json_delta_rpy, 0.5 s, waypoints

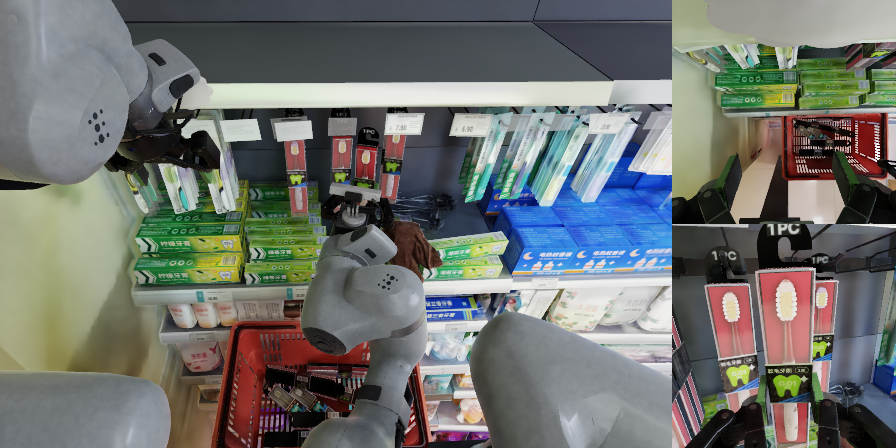R 469 -95 253, 96 -27 5, -27 -96 0, 40. L 345 211 377, 46 0 -89, 1 -100 0, 88. Camera -151 0 733, 73 -5 -68, -5 -100 1

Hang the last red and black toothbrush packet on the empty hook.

{"right": {"position": {"x": 1.0, "y": -43.5, "z": -1.0}, "rotation": {"roll": 1.2, "pitch": 2.9, "yaw": -0.3}, "grip": 0.00}}
